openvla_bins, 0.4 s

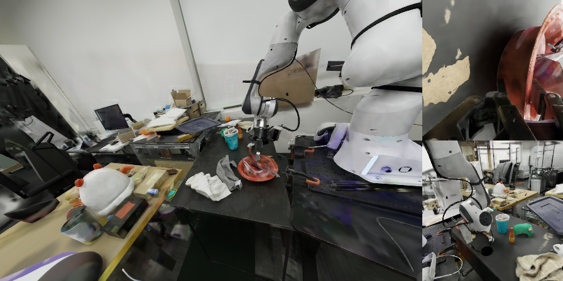R 246 98 620, -22 91 -34, -34 -40 -85, 31. Camera 463, -22 -86 -46

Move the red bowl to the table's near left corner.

128 128 128 127 128 128 137
